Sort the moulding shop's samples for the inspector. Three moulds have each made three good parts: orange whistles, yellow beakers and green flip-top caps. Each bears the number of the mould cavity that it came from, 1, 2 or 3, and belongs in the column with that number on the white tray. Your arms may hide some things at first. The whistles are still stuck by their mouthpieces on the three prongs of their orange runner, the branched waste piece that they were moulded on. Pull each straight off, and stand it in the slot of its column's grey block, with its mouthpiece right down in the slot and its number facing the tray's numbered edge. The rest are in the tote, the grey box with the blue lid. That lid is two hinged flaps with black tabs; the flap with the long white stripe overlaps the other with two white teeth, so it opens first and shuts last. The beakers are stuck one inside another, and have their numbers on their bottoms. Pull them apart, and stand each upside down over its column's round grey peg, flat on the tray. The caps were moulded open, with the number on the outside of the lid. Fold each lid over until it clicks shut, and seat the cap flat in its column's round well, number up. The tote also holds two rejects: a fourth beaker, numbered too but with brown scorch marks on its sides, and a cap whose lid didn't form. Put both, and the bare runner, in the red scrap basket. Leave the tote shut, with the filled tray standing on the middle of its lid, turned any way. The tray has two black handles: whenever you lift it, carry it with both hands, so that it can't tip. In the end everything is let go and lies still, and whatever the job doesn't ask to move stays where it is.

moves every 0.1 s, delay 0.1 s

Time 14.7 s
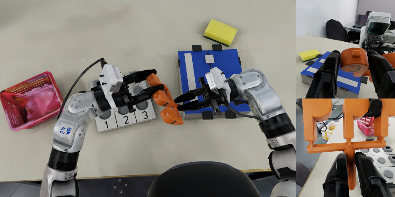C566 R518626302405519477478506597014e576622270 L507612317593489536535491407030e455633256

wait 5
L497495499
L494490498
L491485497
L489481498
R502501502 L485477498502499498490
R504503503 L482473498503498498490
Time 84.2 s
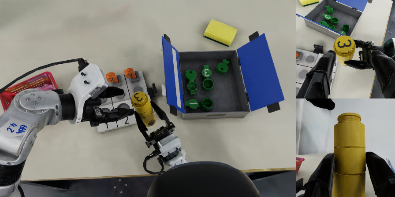C566 R498630304449458575585490552041e560648245 L490612303582549531543485411041e439605250

R496493495501498503490
R496493494501498503490
R497495496
R498497497
R499498498
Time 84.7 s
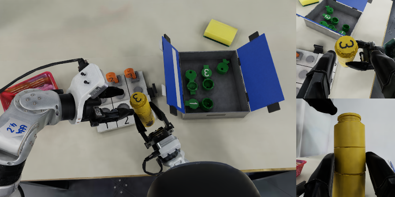C566 R497629303449456574584491553041e560648245 L490612303582549531543485411041e439605250

hold
hold
hold
hold
L502502502500499502500
L503504505501499504500
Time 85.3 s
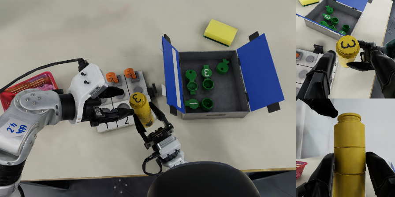C566 R497628303449455574584492553041e560648245 L490612303581549531543485411041e440605251

L507508506500499504500
L508510506500499503500
L505508504
L504506503
L505505503
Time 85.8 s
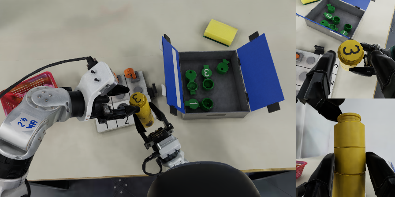C566 R497628303449456574584492553040e560648245 L493614305580551531544486411041e441606254

L507506502
L505505502
L505504502
L505505502
L504503501
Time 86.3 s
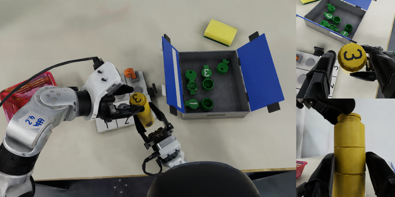C566 R497628303449456574584492553040e560648245 L496616307580551532544486411041e442607255

L502502500
hold
L501500500500500500460
L501500500500500500460
L500500500500500500470
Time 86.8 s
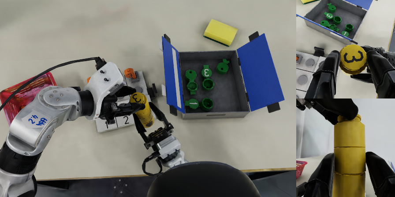C566 R497628303449456574584492553040e560648245 L496616307579552532545487412031e442608256

L500500499500500500471
L500500499500500500471
hold
hold
hold
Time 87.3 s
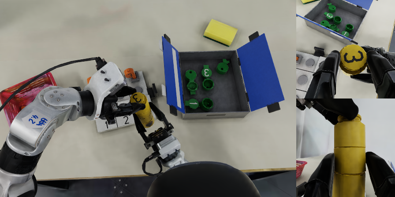C566 R497628303449456574584492553040e560648245 L496616307579552532545487412031e442608256

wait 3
R500500500500500500514
R500500500500500500511
R500500500500500500509
R500502501
R500502501
R500502501
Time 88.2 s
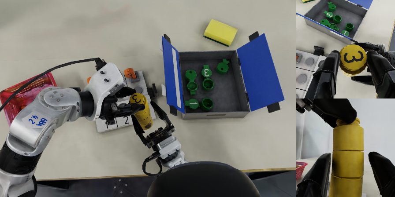C566 R497628303449455574584492553050e560648245 L496617307579552532545486412031e442608256

R500502501
hold
L499494500500501498490
L498489499500501496490
L498490499500500496490
L500493500
L501498500
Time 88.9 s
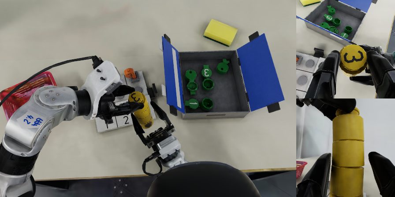C566 R497628303449456574584492553050e560648245 L496614307581550532544486412031e442607255

L500500500
R500500500500500500460
R500500500500500500460
R500499500500500500460
R500499500500500500460
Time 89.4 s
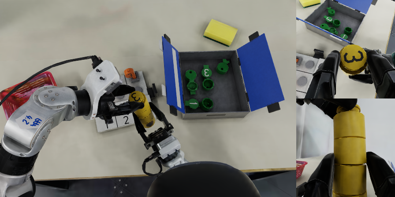C566 R497628303449456574584492553041e560648245 L496614307581549533544486412031e442607255

R500499500500500500460
hold
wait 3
L499493500
L498487501
L497482501
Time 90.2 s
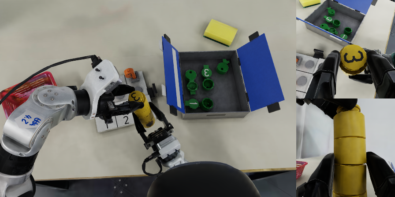C566 R497627303449455574584492553041e560648245 L495612307581549532544485412031e442606256

R500502501 L496482502
L495484501
L494485502
L493484503
L493483503
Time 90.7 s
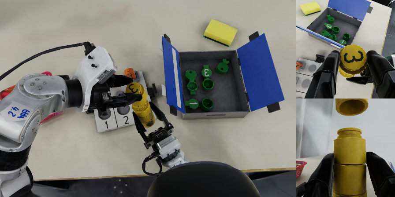C566 R497628303449456574585492553041e560648245 L495603307582547532543486411031e443601258

L493485504498498502490
L492487506498498502490
L491506515497495502490
L491524523497492502490
L492533527498491502490e499512501
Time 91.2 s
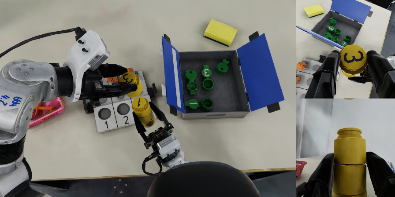C566 R497628303449456574585492553041e560648245 L492599309581549533545484412031e445596259

L495521519500494501490e499506499
L495521518501494502490
L495527520500493503490
L494533524500492504490
L495524519501494503490
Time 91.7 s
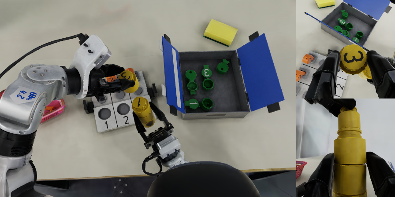C566 R497628303449456574585492553041e560648245 L490611318577551539554482418031e445601260

L495525519501493504490
L497529520501491505490
L498535523501490506490
L497525517502492505490
L499524516502492505490
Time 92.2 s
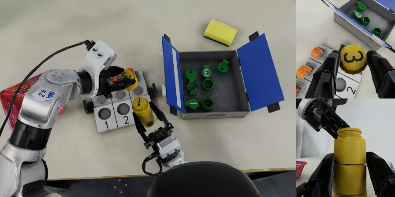C566 R497628303449456574585492553041e560648245 L488624326569555547564484425031e447608262

L503529516502491506490
L506535519502489507490
L503525515502492506490
L504523513503492506490
L505524512503492507490
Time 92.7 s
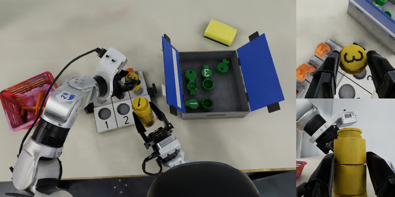C566 R497628303449456574585492553041e560648245 L490637332558559556574489434031e451615264

L508525511502493506490
L506520510503494506490
L503514508502495505490
L501511505502497504490
L500510503502499503490
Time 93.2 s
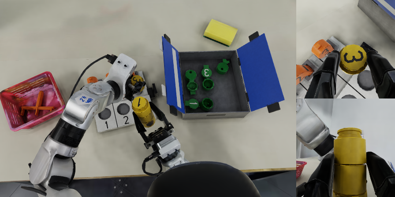C566 R497628303449456574585492553041e560648245 L492647335549562561581493441031e455620266

L501509503502500502490
L502508502
L502507502
L502507502502500502490
L502507502502500502490
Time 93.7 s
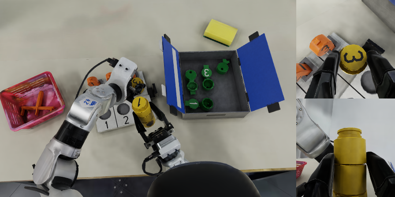C566 R497628303449456574585492553041e560648245 L492651336548562562582494443031e456622266

L502505501
L501502501502501502490
L502499501
L502499501
L502499500
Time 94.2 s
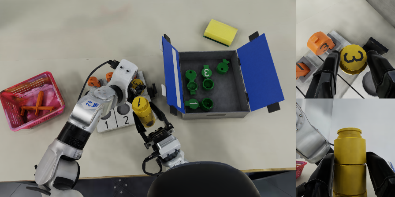C566 R497628303449456574585492553041e560648245 L492654336547563562582495443031e456623265

L502498501
L503497500
L502498500
L502497501
L501498501
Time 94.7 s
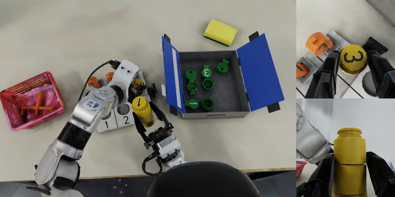C566 R497628303449456574585492553041e560648245 L493653336547563562582496443031e456623265

hold
hold
hold
L499503500500502501490
L498506499499504502490
L497505500499503502490
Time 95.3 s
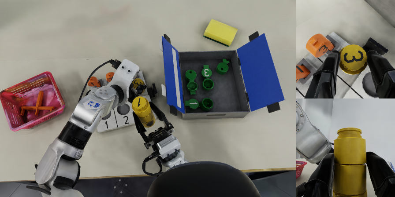C566 R497628303449456574585492553041e560648245 L493653336547563562581497441031e456623266

L496503500
L497502500
L498503501
L498506501
L497509500
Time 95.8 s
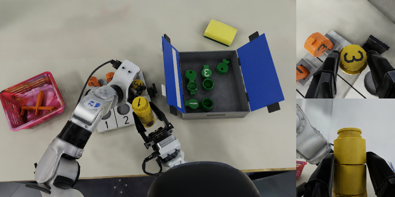C566 R497628303449456574585492553041e560648245 L493655336548564561580498440031e456623266

L498510498
L498509497
L499506498
L499504498
L498504498
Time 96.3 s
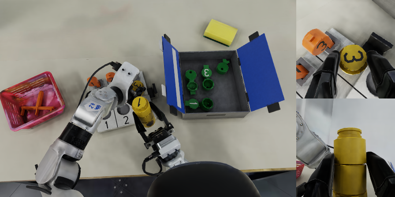C566 R497628303449456574585492553041e560648245 L493656336548563561580498440031e457624265

L499504498
L499504498
L498504498
L499504498
L499503498
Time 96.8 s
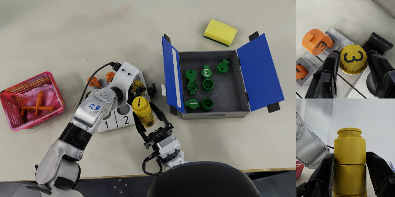C566 R497628303449456574585492553041e560648245 L492657336548563561580498440031e457624265

L499502499
L499502499
L499502499
hold
L499502499
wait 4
L499501500500500500515
L499501500500500500515
L499501500500500500512
L501496503
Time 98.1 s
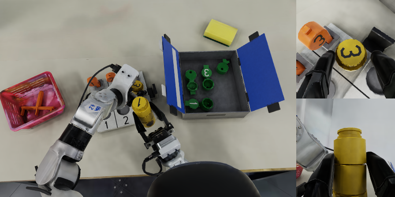C566 R497628303449456574585492553041e560648245 L492658335547564560580497440044e456624265

L501496503
L501496502
L501496502
L502496502
L502496502
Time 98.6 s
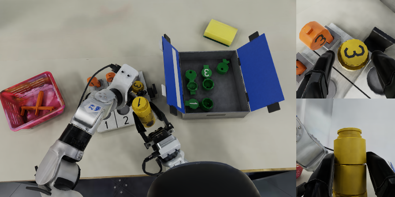C566 R497628303449456574585492553041e560648245 L492658335547564560580498440044e456624265

L498485498
L496473494
L488460485500505497500
L482454479500510494500
L479452469500515492500
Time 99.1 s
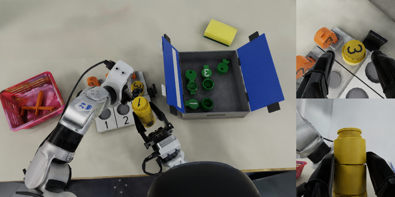C566 R497628303449456574585492553041e560648245 L488649333549564560578499438044e452620262

L483452460499518490500
L489453453499519490500
L495451451500519489500
L507451450500519489500
L515450451500519489500
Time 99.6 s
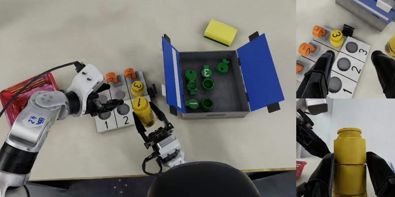C566 R497628303449456574585492553041e560648245 L480628313570557543558489419044e440607250

L519464466500514491500
L516481482500508494500
L512493492499504496500
L509495496499502497500
L507496497
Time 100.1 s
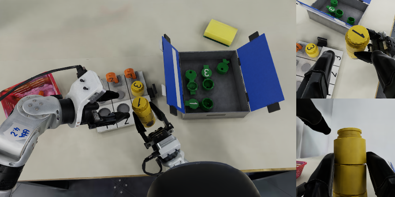C566 R497628303449456574585492553041e560648245 L488619304580551532545486412044e438603246

L507497498499501498500
L506497497
L505497498500501498500
L502500499
hold
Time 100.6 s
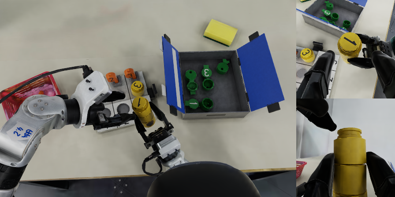C566 R497628303449456574585492553041e560648245 L491617303581550530542486410044e438603247

hold
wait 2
L503501504498498500500
L507502507497497502500
L509506506496498502500
L507510504496499502500
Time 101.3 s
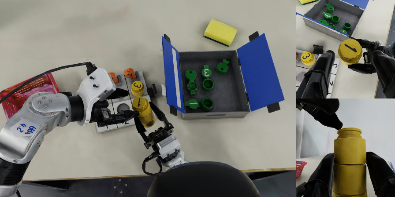C566 R497628303449456574585492553041e560648245 L493617304581550531543486411044e439604249

L506510503
L505507503
L502505502
L503505502
L505505503
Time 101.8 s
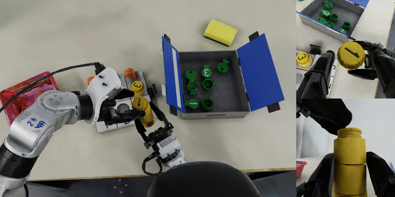C566 R497628303449456574585492553041e560648245 L496620306581551530543483411044e440606252

L506505503
L503504502
L501503501
hold
L500501500500499501460
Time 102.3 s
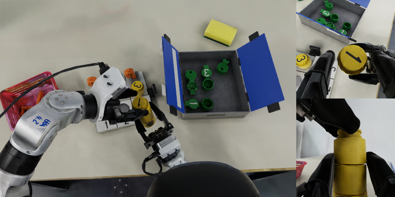C566 R497628303449456574585492553041e560648245 L497621306581551530544483412044e441607254

L500501500500500501460
L500501500500500501470
L500501500500500501470
L500500500500500500470
hold
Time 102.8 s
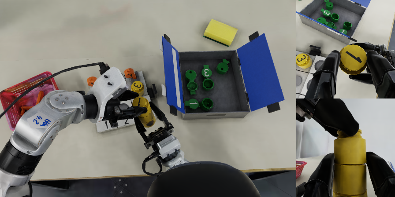C566 R497628303449456574585492553041e560648245 L497621306580551530544484412031e441607254

hold
hold
hold
hold
hold
R500500500500500500514
R500500500500500500511
R500500500500500500509
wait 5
L498493500
L497487500501500499490
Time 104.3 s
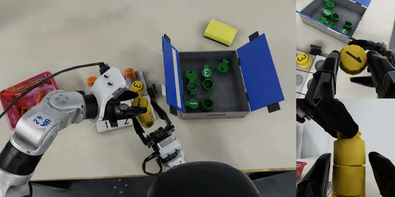C566 R497628303449455574585492553051e560648245 L497621307580552531544484412031e441606254

L495482500501499498490
L495480500
L497485500
L499492500
L499497499
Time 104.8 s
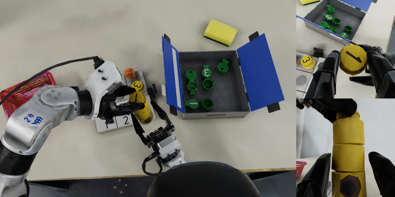C566 R497628303449456574585492553051e560648245 L496616307580550532545485412031e441604254

L499497499
R500500500500500500460 L500496500
R500500500500500500460 L500497500
R500500500500500500460 L500498500
R501501500500500500460
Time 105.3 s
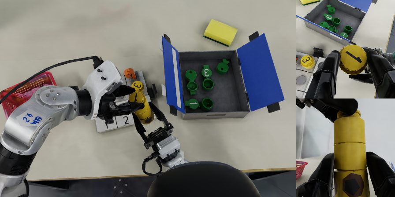C566 R497628303449456574584491553041e560648245 L496615307580550532545484412031e441604254

R501501500500500500460
hold
hold
hold
hold
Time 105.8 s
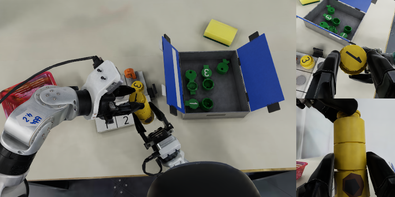C566 R497628303449455573584491553041e560648245 L496615307580550532545484412031e441603254

L498493501
L497486501
R500503501 L496482502
R499502500 L496484501
R499497498 L495489501
